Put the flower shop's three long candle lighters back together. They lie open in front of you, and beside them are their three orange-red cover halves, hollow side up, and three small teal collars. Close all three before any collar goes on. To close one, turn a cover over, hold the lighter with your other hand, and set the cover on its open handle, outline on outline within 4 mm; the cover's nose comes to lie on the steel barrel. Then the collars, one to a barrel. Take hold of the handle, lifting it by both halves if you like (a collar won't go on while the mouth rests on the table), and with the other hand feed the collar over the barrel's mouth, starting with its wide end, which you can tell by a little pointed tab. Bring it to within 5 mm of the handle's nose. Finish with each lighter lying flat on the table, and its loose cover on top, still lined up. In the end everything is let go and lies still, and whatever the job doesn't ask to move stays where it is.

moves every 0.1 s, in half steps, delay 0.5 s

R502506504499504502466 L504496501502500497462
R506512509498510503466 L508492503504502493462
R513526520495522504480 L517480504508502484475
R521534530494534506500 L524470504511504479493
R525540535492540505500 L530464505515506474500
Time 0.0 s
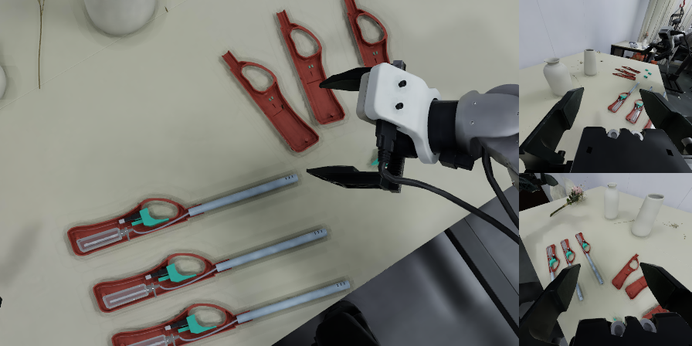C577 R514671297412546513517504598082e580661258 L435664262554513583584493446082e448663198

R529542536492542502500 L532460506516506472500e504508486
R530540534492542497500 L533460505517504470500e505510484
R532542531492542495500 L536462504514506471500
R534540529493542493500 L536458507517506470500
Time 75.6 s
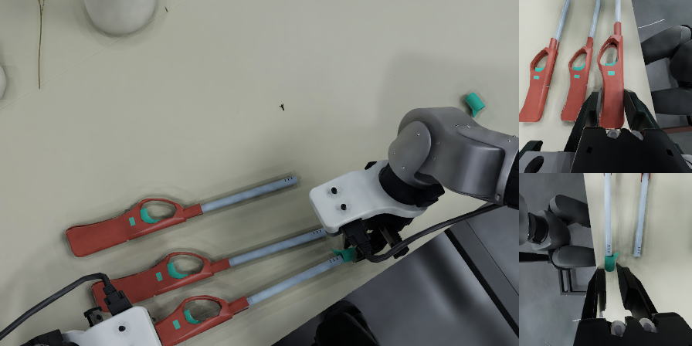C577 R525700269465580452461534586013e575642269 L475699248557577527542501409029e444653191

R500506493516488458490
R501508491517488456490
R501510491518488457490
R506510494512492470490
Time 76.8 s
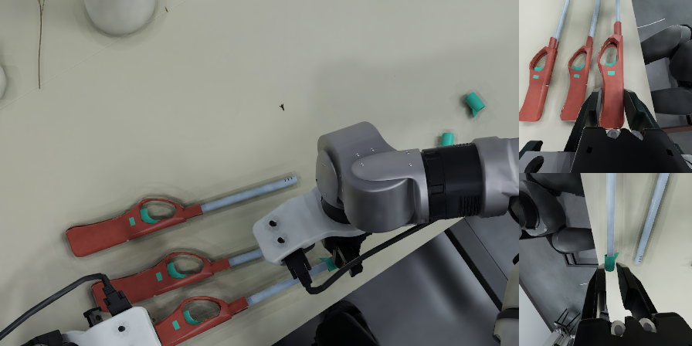C577 R522698268501593463463535586013e559643277 L475699248557578527542500409029e444652191

hold
R488500492499504509508 L500500500501502498490
R478500486501508517500
R472500481500512526500 L501500498498504499490
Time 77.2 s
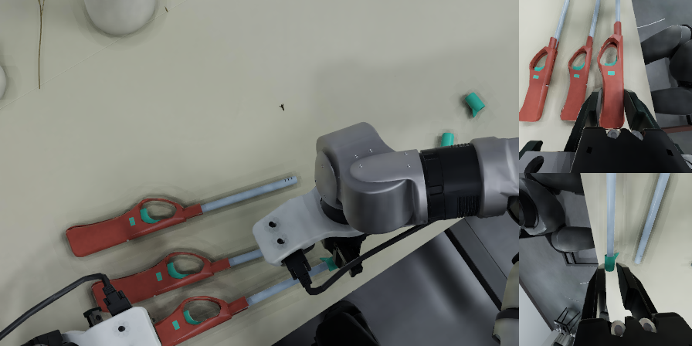C577 R522698268502593464462534586013e559643277 L475699248557578527542500409029e444652191

R471496479500514529500 L501500498498506499490
R469496478500516533500 L500500500500506500490
R463494476502516537500 L500500500500508500490
R460492477503514540500 L500498500500508500490
R458492477502514542500 L501498503501508498490
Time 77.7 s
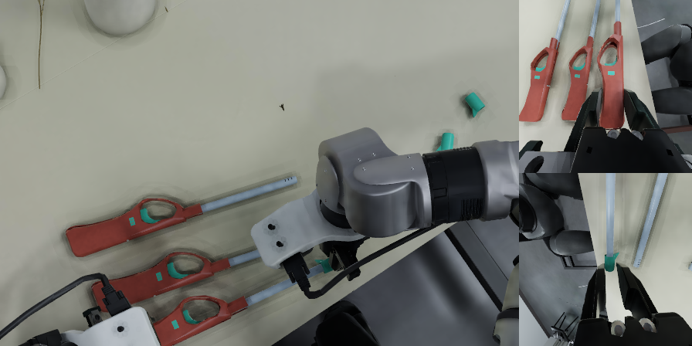C577 R520699267496593465463531587014e560644277 L475699248558577527541501409029e444653191

R450488474501510546500 L503496502501508498490
R448486473503510547500 L508496503502510497490
R450486474504508545500 L508498503503510499490
R454490475502506542500 L508500503502510497490
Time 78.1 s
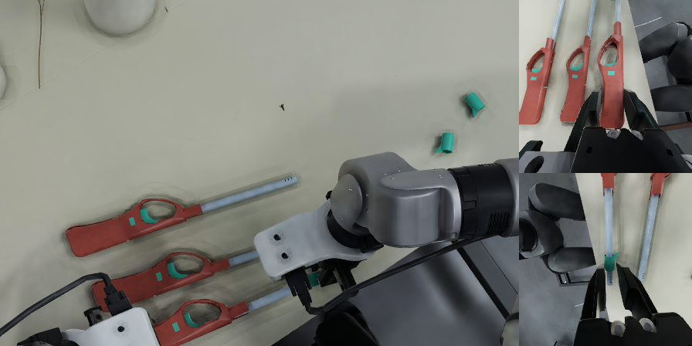C577 R516700263476591467467525591014e566650274 L475700248558578524538500408029e444653192

R458496480502504537500 L504504501501508498490
R462500485505504532500 L503508502501506498490
R472496489505502522500 L504504501
R479502489503498514500 L506508499
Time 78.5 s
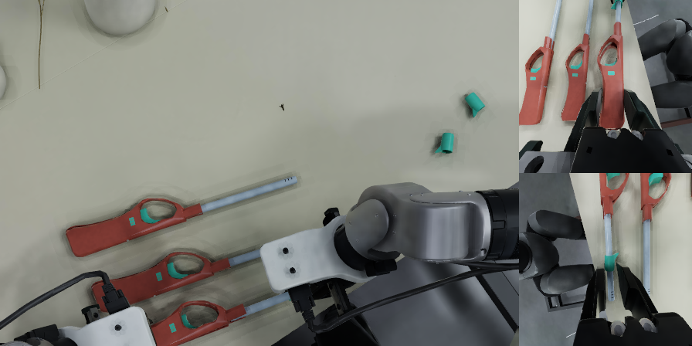C577 R511700260457585471470517594014e571655269 L474700248559578522536499407029e444653193

R483506489502498508500 L504512498
R488508490501498506500 L504512498
R491510492501500506500 L503512499
R489510491501500506500 L506512499
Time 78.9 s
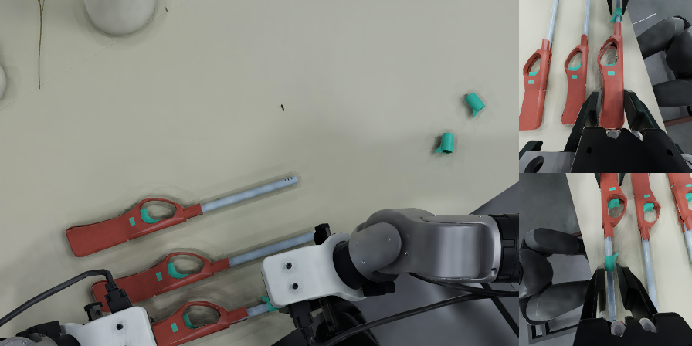C577 R505701257439575475472509596014e575660264 L474701248560577520532500405029e445654194

R491510492 L504512498
R493508493499498504500 L504510498
R497508493 L503510499
R497506493 L504508498
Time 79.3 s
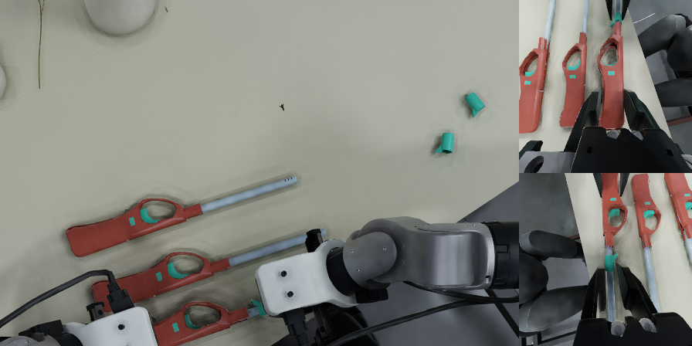C577 R503702256436573476471506595014e574662263 L474702248560577520531500405029e445655194

R498506492 L505508496
R500504493 L503506495
R500504493 L502504497
R502504494 L502504497
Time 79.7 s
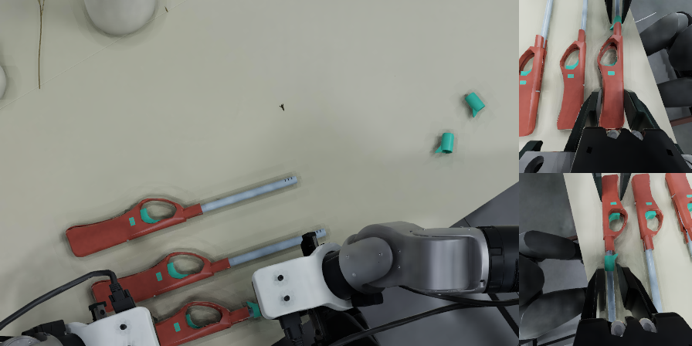C577 R501704256435572477471504596014e574663263 L474704248560577520531501405029e445656194

R504504493 L502504497
R504504493 L502504497
R503502495 L502504497
R503502495 L501504496
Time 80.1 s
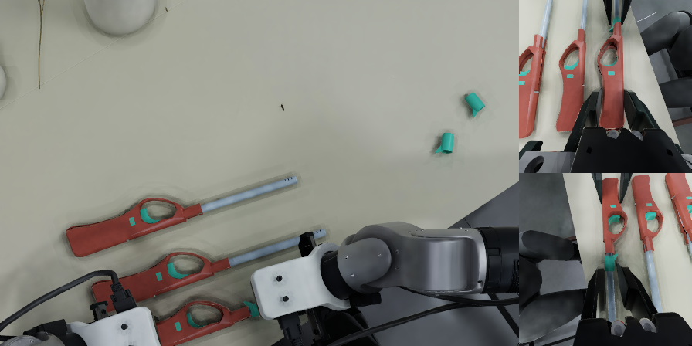C577 R501704256434572477470503595014e574663263 L475704248560577521531501405029e445656194

R503502495 L499502497
R502502497 L501502498
R502502497
R502502497
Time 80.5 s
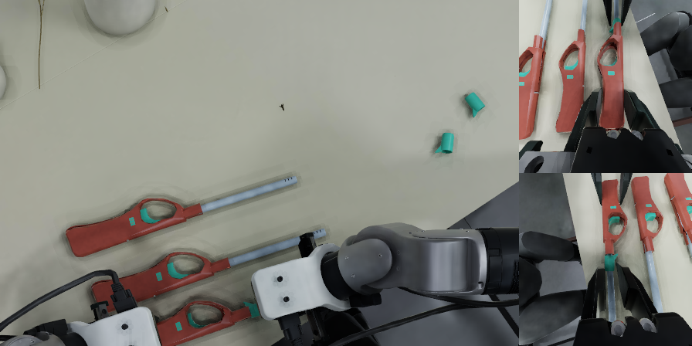C577 R501704255433571477471503596013e574663262 L475704248561577520531501405029e445656194

R504502498
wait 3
R501502498
R498502499
hold
R497500498
hold
hold
L499500497500500500514
L499500497500500500508
L500494500
L499486504
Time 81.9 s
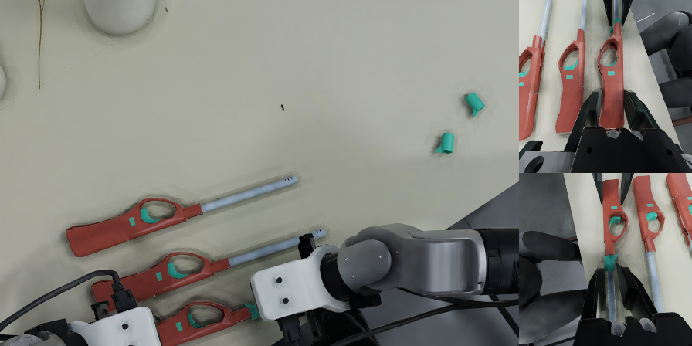C577 R501704255434571477470503595013e574663262 L475704248561577520531501405029e445656195

L497480505
L497478505
L498482506
L498486506
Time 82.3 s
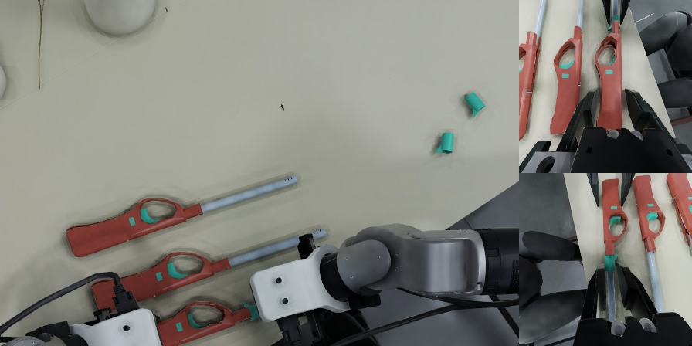C577 R500704255434571477470503595013e574663262 L475705247561577519531499405038e445656194

L497490505503500499479
L497490505503500499479
L497492505503500499487
L496492507504500501488
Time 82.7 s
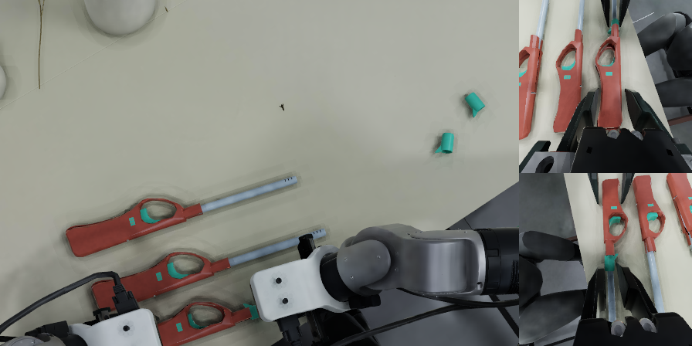C577 R500704255434571477470503595013e574663262 L475704247561577519530499405038e445656194

L495492504503500499488
L494494501
L493496500
L494498498
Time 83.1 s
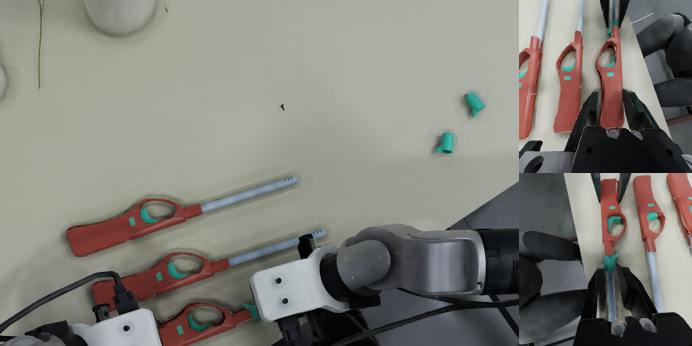C577 R500704255434571477470503595013e574663262 L475703247561577518530499405029e445656194

L496500499
hold
hold
hold
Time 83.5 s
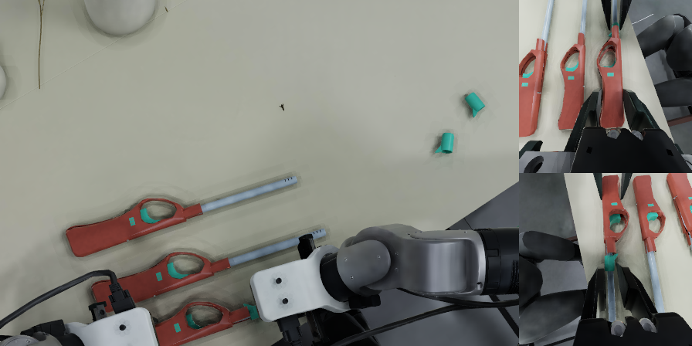C577 R500704255434571477470503595013e574663262 L475702248561577519530500405029e445655194

hold
hold
L501502498501504506490
L503504499502506511490
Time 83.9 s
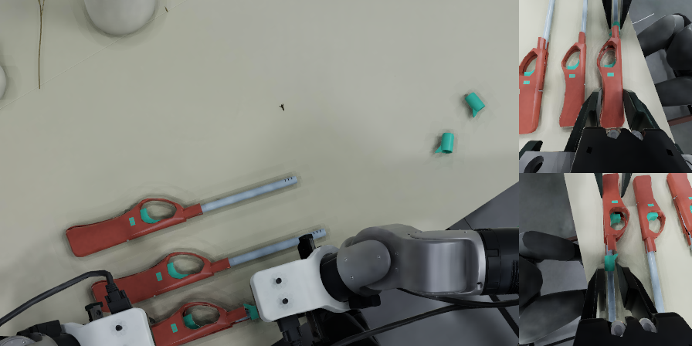C577 R500704255434571477470503595013e574663262 L474702248561577520530500405029e445655194

L503506499502506511490
L498508499500502507490
L498508499
L498506499
L498506499
L500504500
L500504500
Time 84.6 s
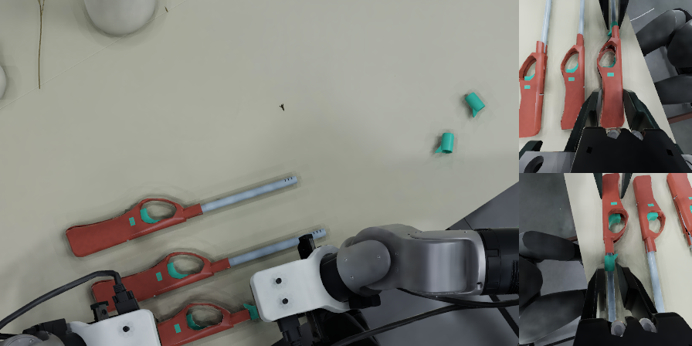C577 R500704255434571477470503595013e574663262 L475702248559578519528502404029e445655194

hold
hold
hold
hold
L500500500500500500515
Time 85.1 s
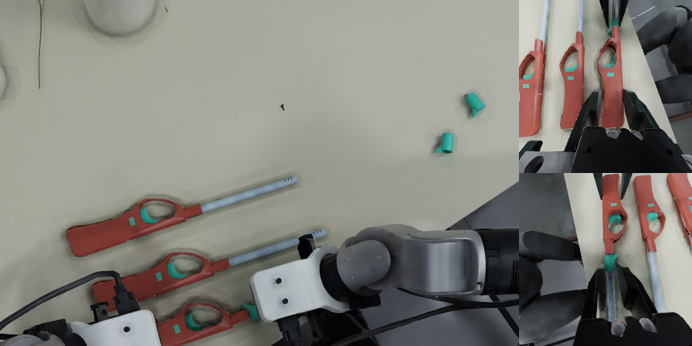C577 R500704255434571477470503595013e574663262 L474703248558579519528502404029e445655194

L500500500500500500515
R497498501499502502514 L500500500500500500512
R497498501499502502513
R492494505501502506507
R495494508 L500498500
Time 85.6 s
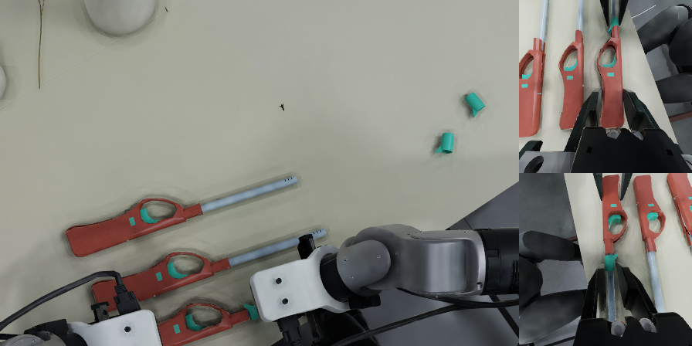C577 R500704255434571477470503595013e574663262 L474703248558579519528502404030e445655194

R495488508 L500492500
R496480507 L500484500
R498466506503498502500 L499468502
R499454504503494499500 L499456502
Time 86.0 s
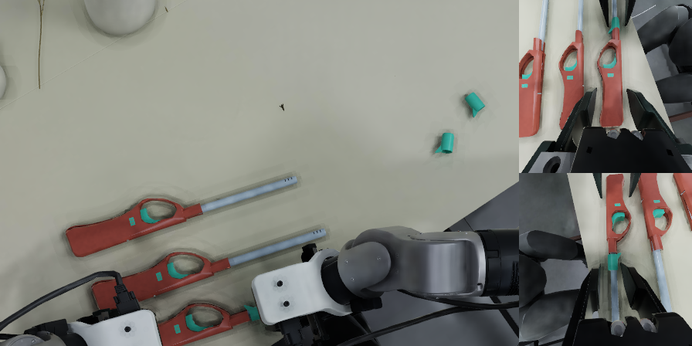C577 R501705254435572475470506595025e574664262 L474703248558579519528502404043e445655194

R508460513510486495500 L498462503
R517470518514476493500 L498472503
R523484527521468490500 L497484508
R524492532524464489500 L496492509
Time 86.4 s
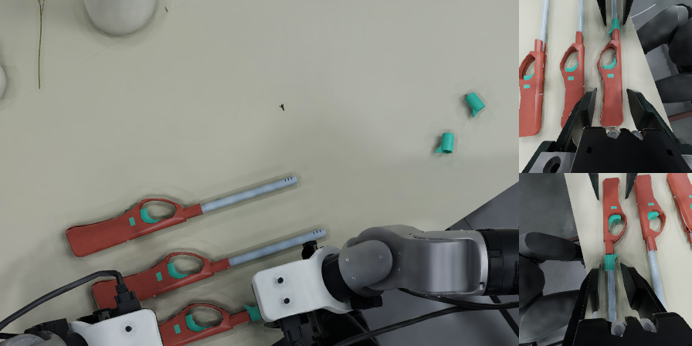C577 R501704255434571476471505596025e574663262 L474703248558580519527503404043e445655194

R528498537525464488500 L495496511500498500500
R528500537525464488500 L492498512
R530498539527462489500 L492498512499498502500
R530498541528462487500 L492500512
